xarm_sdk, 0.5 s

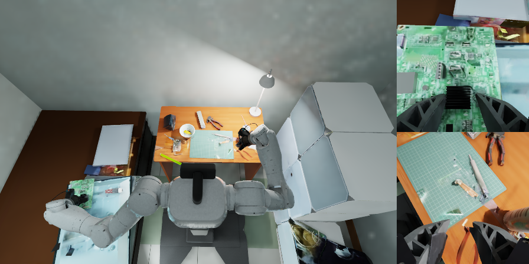R 409 -239 135, 27 39 -88, 82 -58 0, 31. L 75 715 23, 47 8 -88, 17 -98 0, 36. Camera -180 -24 1301, 50 3 -87, 3 -100 -2
right.set_servo_cartesian([409.1, -238.5, 135.4, -179.8, -28.3, 54.7])
right.set_gripper_position(339)
left.set_servo_cartesian([74.7, 714.6, 23.5, -179.8, -28.2, 9.9])
left.set_gripper_position(387)

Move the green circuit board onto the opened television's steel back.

right.set_servo_cartesian([409.3, -238.3, 135.2, -179.8, -28.3, 54.6])
right.set_gripper_position(341)
left.set_servo_cartesian([73.9, 712.5, 13.0, -180.0, -28.1, 10.1])
left.set_gripper_position(0)
